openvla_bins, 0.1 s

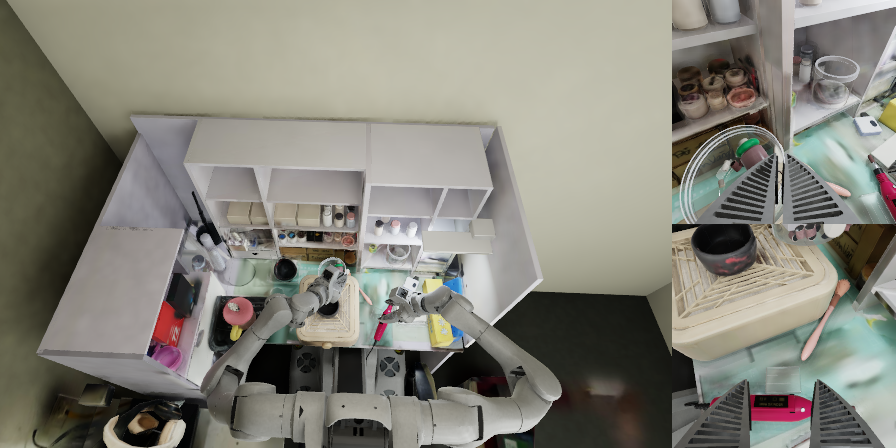R 187 333 1445, -47 29 83, 42 -76 50, 67. L 26 196 1426, 41 -18 89, 84 46 -29, 5. Camera 1482, 0 -54 -84

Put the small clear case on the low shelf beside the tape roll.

125 130 135 129 128 128 145 128 128 128 128 128 128 0
